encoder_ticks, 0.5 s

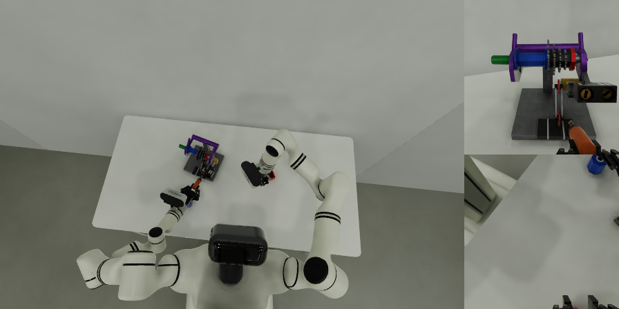R joints 75 88 -119 -67 81 97 -71, 353 -104 192, -8 12 -99, 86 52 0, 25. L joints 4 -87 147 109 -142 32 100, 340 173 97, 77 -29 -57, -36 -93 -1, 20. Camera 19 3 1282, 38 0 -92, 3 -100 1
2898,3055,690,1282,2972,3147,1238,25,2089,1053,3724,3287,429,2414,3186,20

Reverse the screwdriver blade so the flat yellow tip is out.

2898,3055,690,1282,2972,3147,1238,26,2055,1078,3682,3217,409,2331,3148,0
